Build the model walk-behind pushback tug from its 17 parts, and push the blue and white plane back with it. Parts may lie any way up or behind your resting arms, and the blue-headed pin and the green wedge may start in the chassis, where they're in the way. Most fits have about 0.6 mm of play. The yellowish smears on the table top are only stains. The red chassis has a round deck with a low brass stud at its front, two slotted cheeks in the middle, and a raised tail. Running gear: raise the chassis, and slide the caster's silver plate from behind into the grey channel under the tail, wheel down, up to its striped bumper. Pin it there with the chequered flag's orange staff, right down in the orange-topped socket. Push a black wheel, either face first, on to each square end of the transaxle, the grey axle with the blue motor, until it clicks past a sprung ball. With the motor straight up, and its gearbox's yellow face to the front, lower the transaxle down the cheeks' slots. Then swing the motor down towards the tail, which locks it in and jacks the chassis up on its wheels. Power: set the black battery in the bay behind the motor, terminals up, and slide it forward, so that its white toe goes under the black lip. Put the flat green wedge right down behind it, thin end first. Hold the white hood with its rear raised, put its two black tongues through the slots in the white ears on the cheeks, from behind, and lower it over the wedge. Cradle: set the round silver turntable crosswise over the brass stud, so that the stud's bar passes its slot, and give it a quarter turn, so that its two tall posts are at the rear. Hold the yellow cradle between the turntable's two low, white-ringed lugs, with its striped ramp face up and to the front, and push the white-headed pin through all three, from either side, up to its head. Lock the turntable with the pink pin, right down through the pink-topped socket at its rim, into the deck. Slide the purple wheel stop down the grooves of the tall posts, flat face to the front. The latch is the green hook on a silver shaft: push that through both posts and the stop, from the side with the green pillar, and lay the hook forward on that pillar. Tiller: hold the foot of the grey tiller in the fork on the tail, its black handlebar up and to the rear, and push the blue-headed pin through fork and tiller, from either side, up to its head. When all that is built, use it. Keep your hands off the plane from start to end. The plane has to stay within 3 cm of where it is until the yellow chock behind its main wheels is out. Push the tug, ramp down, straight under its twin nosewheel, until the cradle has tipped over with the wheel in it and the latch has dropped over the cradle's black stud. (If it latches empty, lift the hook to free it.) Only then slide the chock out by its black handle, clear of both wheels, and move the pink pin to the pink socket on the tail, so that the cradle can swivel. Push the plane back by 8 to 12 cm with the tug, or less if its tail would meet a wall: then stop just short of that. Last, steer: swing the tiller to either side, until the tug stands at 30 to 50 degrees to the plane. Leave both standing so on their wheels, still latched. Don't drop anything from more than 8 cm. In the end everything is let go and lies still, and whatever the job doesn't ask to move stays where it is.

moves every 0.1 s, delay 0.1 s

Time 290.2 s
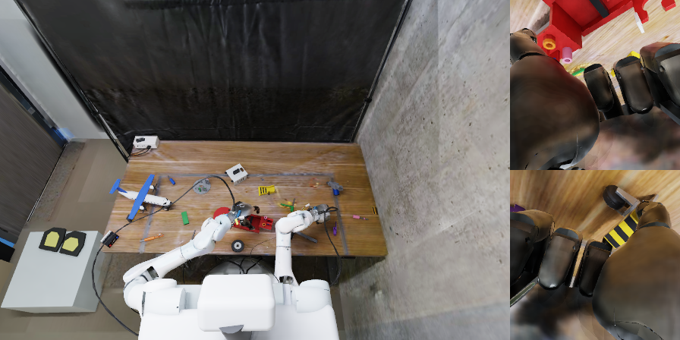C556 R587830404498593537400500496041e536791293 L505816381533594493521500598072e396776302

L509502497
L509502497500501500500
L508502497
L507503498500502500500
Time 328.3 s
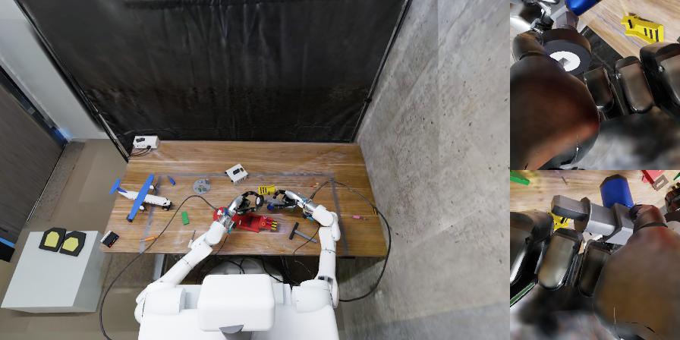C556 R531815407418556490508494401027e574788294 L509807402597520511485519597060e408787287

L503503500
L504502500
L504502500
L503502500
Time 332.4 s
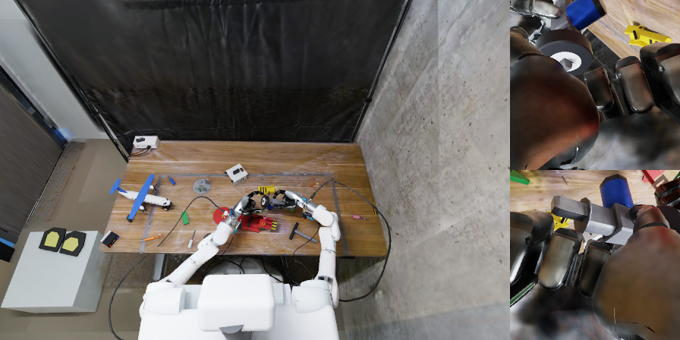C556 R531815407418556490508494401027e574788294 L516810403597520511485519597086e413788289

L493485499
L483477500500500502500
L474472500500500503500
L465478503501501506500
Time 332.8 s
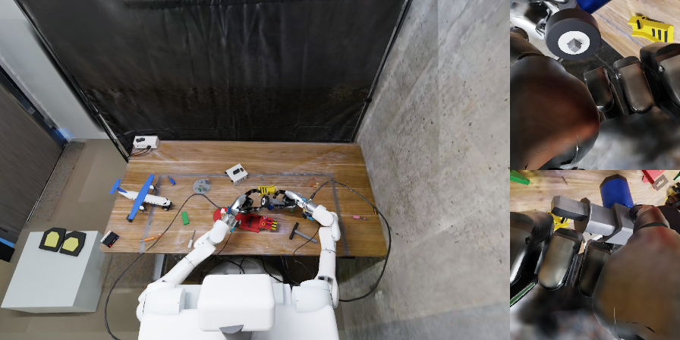C556 R531815407418556490508494401027e574788294 L511803403597521511485519597086e409787288

L462487504501501509500
L460493505500501510500
L475494503500501506500
L475495503500501506500
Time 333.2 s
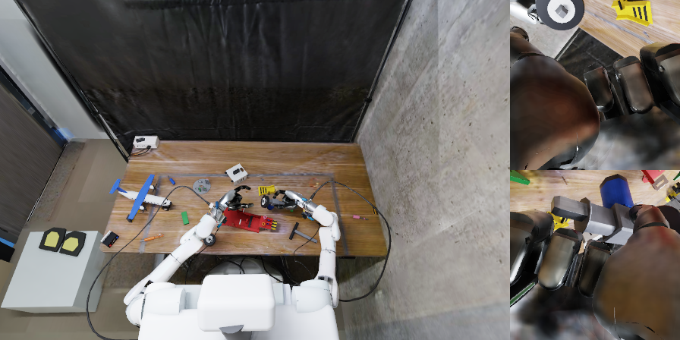C556 R531815407418556490508494401027e574788294 L498798404594532509484518597086e398782287

L470495502499501507500
L461493506500500509500
L475495504501500506500
L475496503500501506500
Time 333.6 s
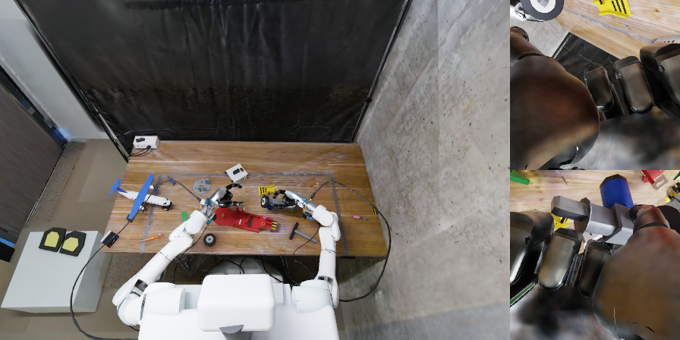C556 R531815407418556490508494401027e574788294 L486796405591540508484517597086e390776287

L470496502499502508500
L461493506500501510500
L474494505501500506500
L475495504500500506500
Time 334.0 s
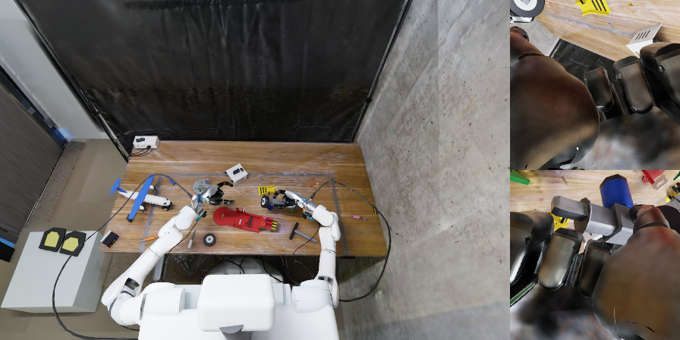C556 R531815407418556490508494401027e574788294 L475795406587549506484516597086e383770287

L470496502499501508500
L461493505500501510500
L474494504500501506500
L475495504500501506500
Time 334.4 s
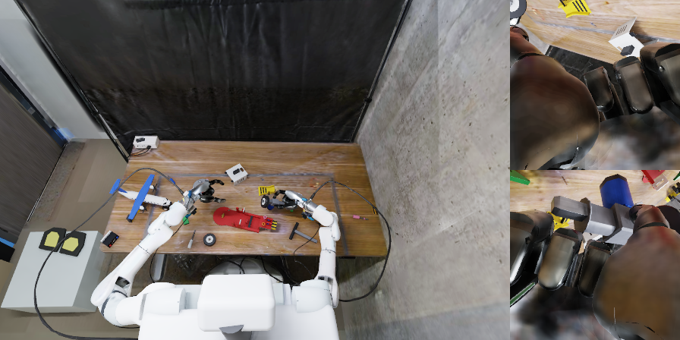C556 R531815407418556490508494401027e574788294 L463793407581558505483515597086e377763286

L469496503499501508500
L461493506500501510500
L474495504500500506500
L474496504500500506500
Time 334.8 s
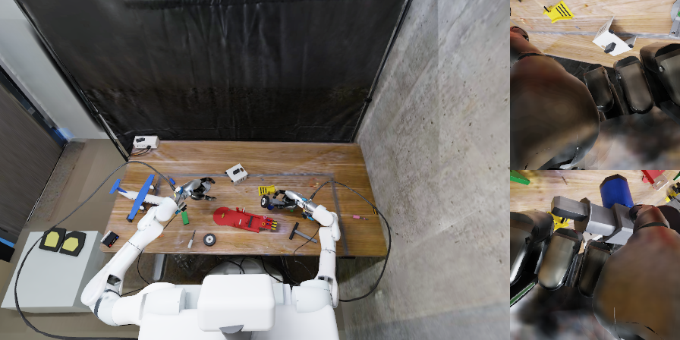C556 R531815407418556490508494401027e574788294 L452791408575566503483514598086e373756286

L469497503499501508500e490479500
L461493506500501509500
L474494504500501506500
L474495504500500506500
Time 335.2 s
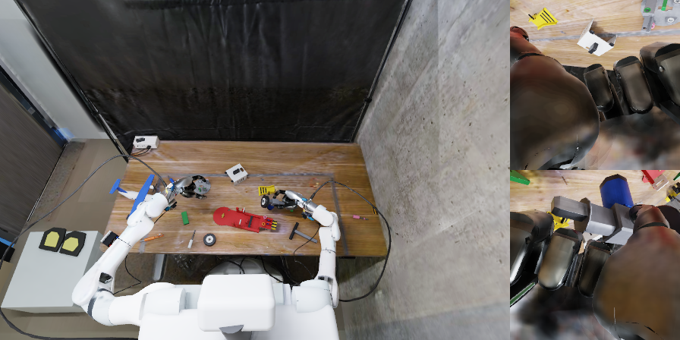C556 R531815407418556490508494401027e574788294 L441789409569573502483513598086e370749286

L469496503499501508500e497494498
L461494505500501509500e498494499
L475494505500500505500
L475495504500500506500
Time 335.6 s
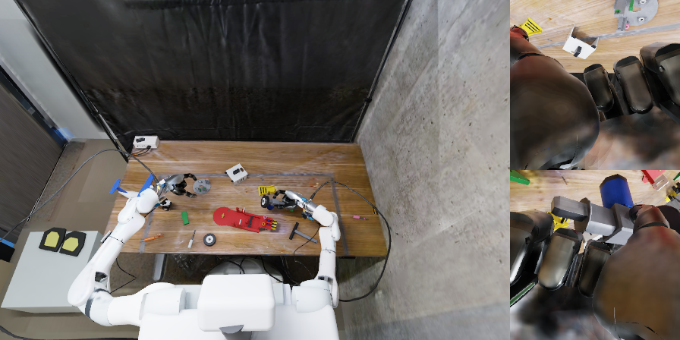C556 R531815407418556490508494401027e574788294 L429787410561579500483512598086e368746286

L469495503500501508500e499497501
L461492506500501509500e500499502
L476494505500500504500
L476493506500500505500
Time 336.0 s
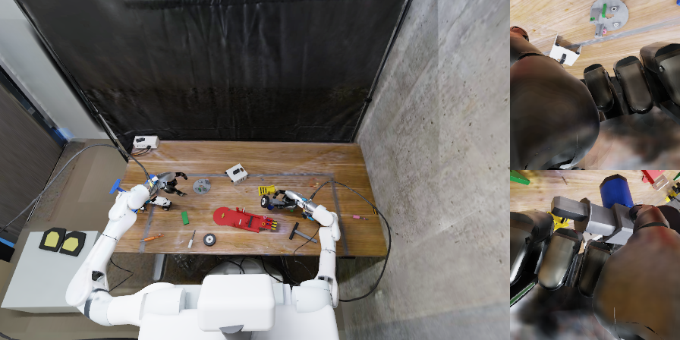C556 R531815407418556490508494401027e574788294 L418786411552585499484512598086e368744286

L470493504500501508500
L464492506500501509500e501500505
L474494504500501506500e503509505
L482493505501500503500
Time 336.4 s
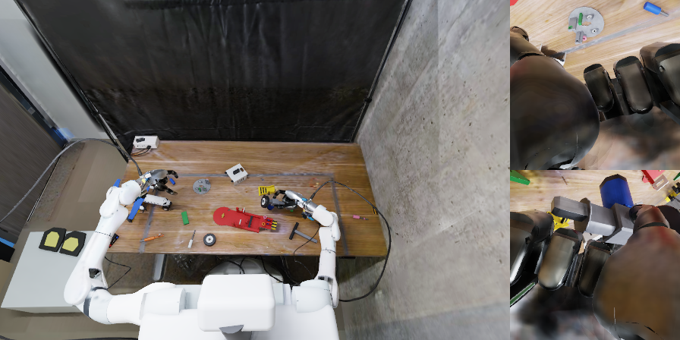C556 R531815407418556490508494401027e574788294 L406785411543590497484511598086e367742288

L482494504501500503500
L482495503500500504500
L484496502499500504500e503505505
L488497502500501503500e504509505
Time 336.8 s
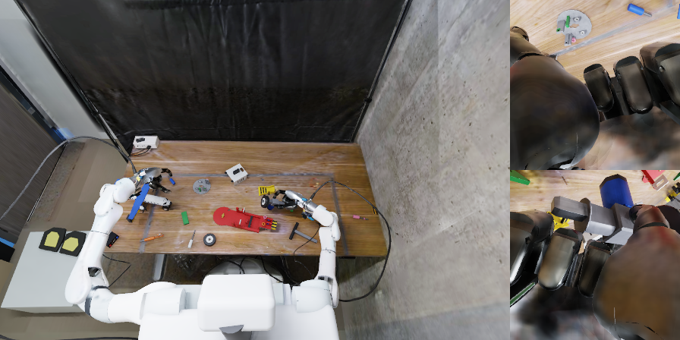C556 R531815407418556490508494401027e574788294 L399783412538592497484510598086e368742289

L493496503
L492496503500500501500
L492497501500500502500
L493498501
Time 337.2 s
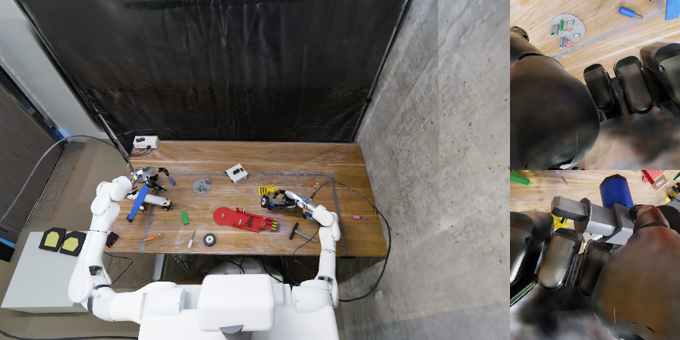C556 R531815407418556490508494401027e574788294 L396782413536593497484510598086e369744290

L492499501500500502500e503506503
L494499501e503508504
L500497501
L501497501
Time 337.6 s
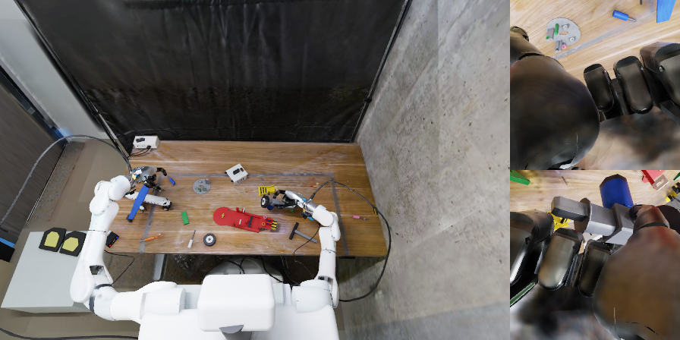C556 R531815407418556490508494401027e574788294 L393782413534594496484510598086e369745291

hold
hold
hold
hold
R500495503495501503490 L514503496505502501460
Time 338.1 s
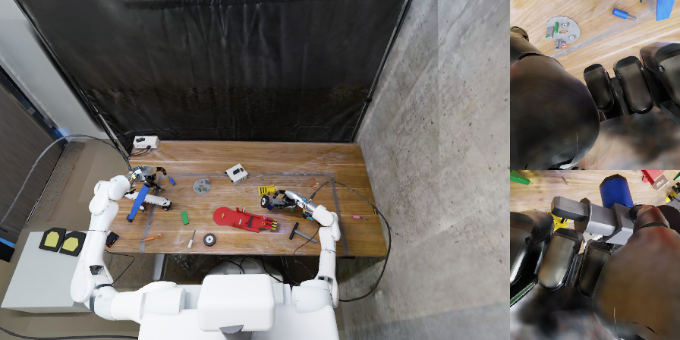C556 R531815407418556490508494401027e574788294 L393781413534594497484509598086e369746290

R499490506490502507490 L529505492510503502460
R499486508491502508490 L533509487510504502481
R497486509492501507490 L534510485510504502500
R496488510490501507490 L534509486512504502500
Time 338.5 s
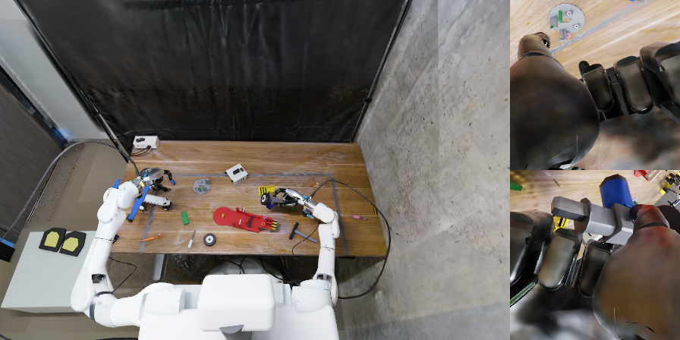C556 R531813409413547485507482402027e573787297 L403782412531595508487496599045e370750284

R494489509490501507490 L534509486511504502500
R493490507490500507490 L534510486510504502500
R492492506490500507490 L536509487511504502500
R493493507491500506490 L534508487510504501500
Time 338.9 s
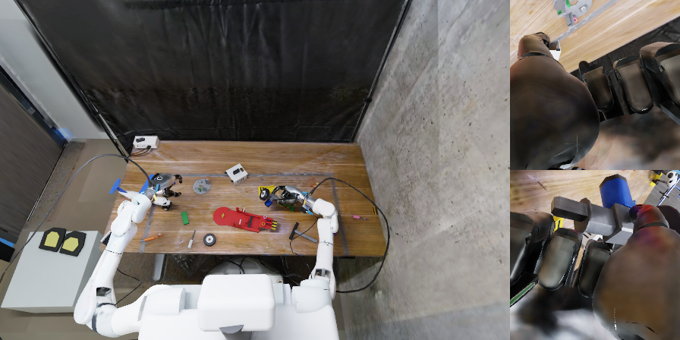C556 R529810411409536479508467406027e572787301 L416784408527594523493478597045e373756275

R492494505490500506490 L534510486510504501500
R492494504488500507490 L536510486511504501500
R492494503489499506490e506494510 L535511486509504501500
R492495503489499505490e509493510 L535511486509504501500
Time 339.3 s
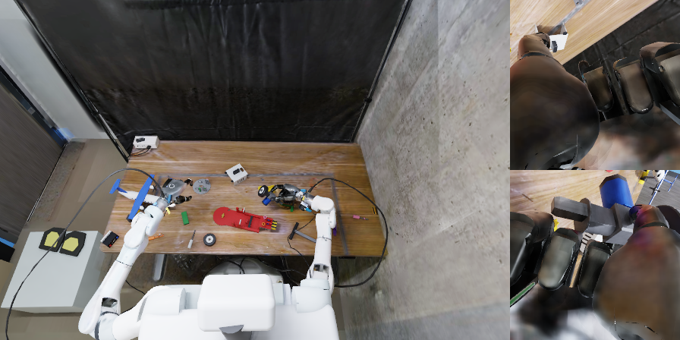C556 R526808413406525475511453412027e571785305 L429786405525589537499462592045e376762268

R494498502488499504490 L537509487511504501500
R494498501489499504490 L536510486510505501500
R494497501489500505490 L536511486509505501500
R494496501488500505490 L536510487511504502500
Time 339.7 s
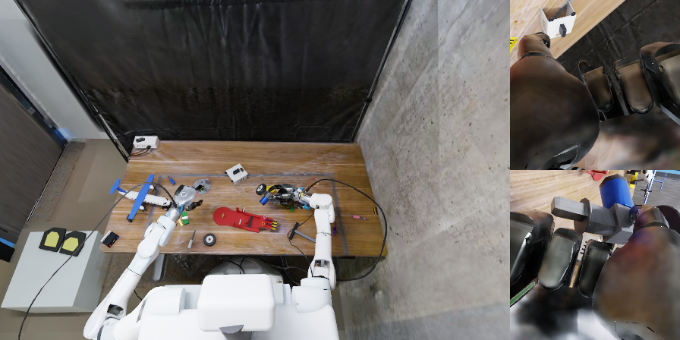C556 R523807413405514471515440421027e572783309 L441788401524583550506447585045e380766263

R494497500489499505490e508493509 L535509487510504501500
R494496499489499504490e510492509 L536510487509504500500
R497500498487499503490 L536510488511504501500
R497499498489499503490 L535510488510504501500
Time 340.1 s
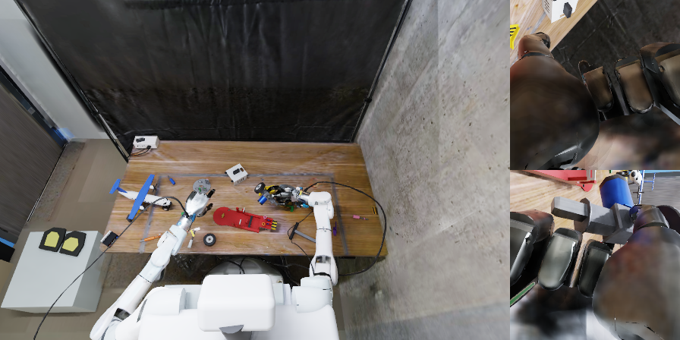C556 R521807413405503469519428433027e574781313 L454790398524575562513434574045e384770261

R496496498489499504490 L534510488509504501500
R496496498487500504490 L535509489511504501500
R497497498488500503490e511490508 L533509490510504501500
R497496498489499503490e513489508 L534510490509504501500
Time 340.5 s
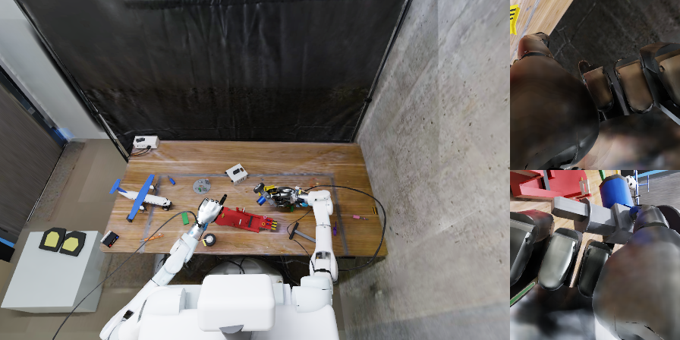C556 R519806412405493469524419446027e574779316 L468793394525564572519424562045e390776260

R500498496487499502490 L535508490511503502500
R500498497488500502490 L533508490510503501500
R499495497488500503490 L534509490510504501500
R500494496487500503490 L535508490511504502500
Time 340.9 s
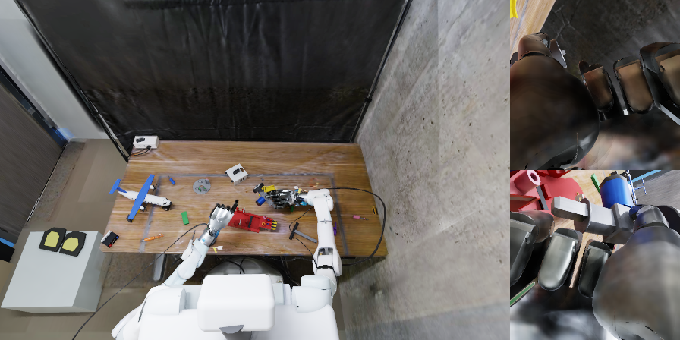C556 R518806410406485471526412461027e577775319 L481795390527553580525416548045e397781261

R500494497488500502490e511488509 L533509490510504502500
R501493498488500502490e513486509 L533508491510504501500
R503495497487500501490 L534508491512504502500
R503495498488500502490 L533508491511503502500
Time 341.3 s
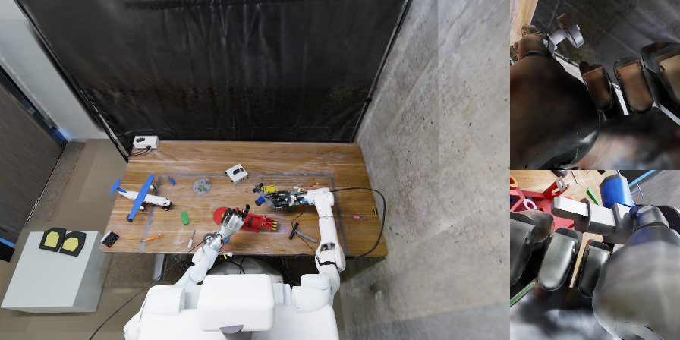C556 R518804409406477475529407478027e580771323 L494797387529540587530410532045e405786263

R502492498489501503490 L531508492509503501500
R503492499489501502490 L528507493509503501500
R503492499491501502490e511486508 L525506494508503502500
R502492500493501501490e512485507 L520505496506502501500
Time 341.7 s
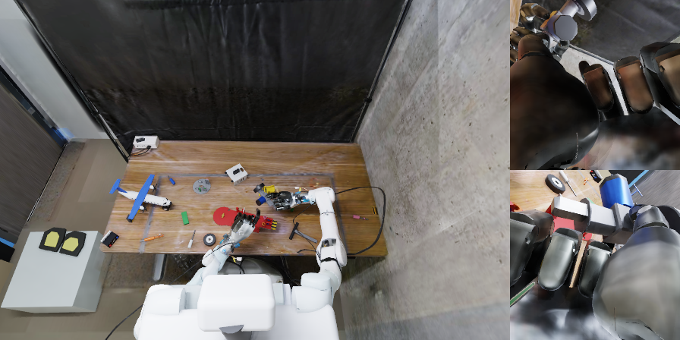C556 R518802408407471480531405493027e581768326 L505799384532529590534408517045e413789267

R505496500493500500490 L514504502504501500500
R504496501493500500490 L510505507
R502493501494501501490 L507504508501501501500
R502493502495501501490 L506502506
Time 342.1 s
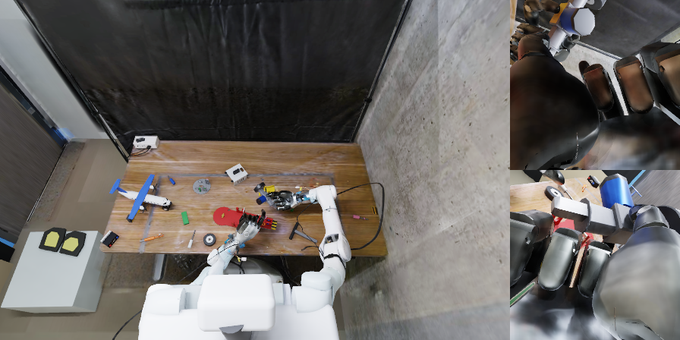C556 R519800408406469484531405502027e584764329 L511801385533525591535407512045e418791270

R502494501496501501490e508489505 L506502505
R502494501496501501490e509488505 L507502505501500500500
R505497500496500500490 L506503505
R504498501496500500490 L505502504501501500500
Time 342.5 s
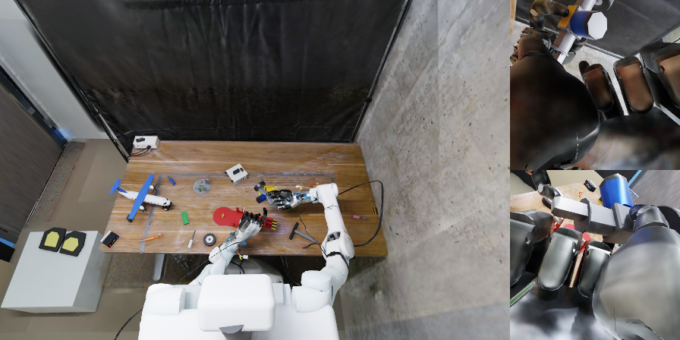C556 R520798408407467487533406507027e585761330 L513802387533524591536407511045e420792273

R501497501 L503501502
R501497501
hold
hold
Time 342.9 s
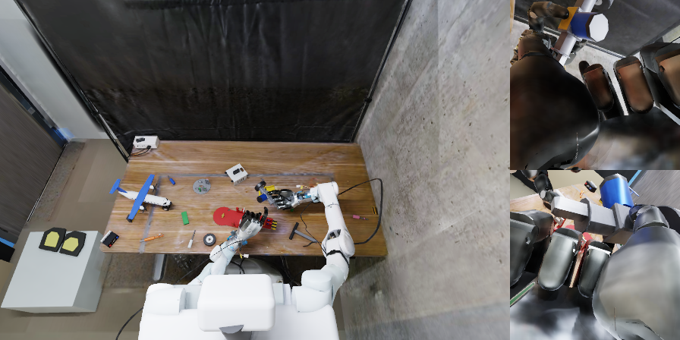C556 R520798408407467487532406510027e585759331 L513802388534523591536407510045e421792275

hold
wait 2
L495490509500499500500
L490479517500498499500
L489475522
